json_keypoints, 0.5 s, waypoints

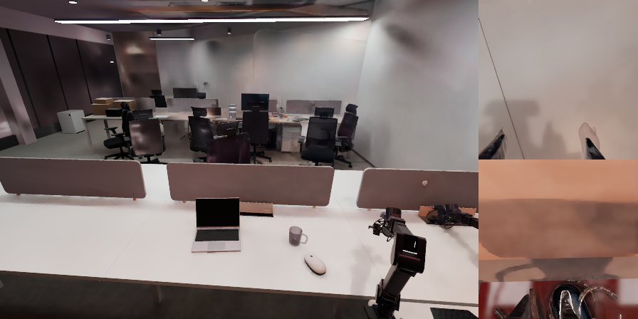R 699 -385 -17, 73 -2 -68, -2 -100 0, 20. L 324 170 155, 61 -28 -74, -40 -92 2, 52. Camera -681 869 976, 92 7 -38, 8 -100 0
{"right": {"points": [611.9, -382.7, 65.0, 699.8, -364.9, -17.1, 698.8, -404.6, -17.1]}, "left": {"points": [250.4, 204.0, 244.0, 309.5, 137.3, 156.0, 337.9, 203.1, 154.4]}}

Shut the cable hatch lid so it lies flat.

{"right": {"points": [603.1, -378.4, 108.6, 690.6, -358.6, 26.5, 690.3, -397.9, 26.1]}, "left": {"points": [256.5, 207.1, 245.0, 320.1, 142.7, 158.3, 346.6, 210.4, 157.9]}}
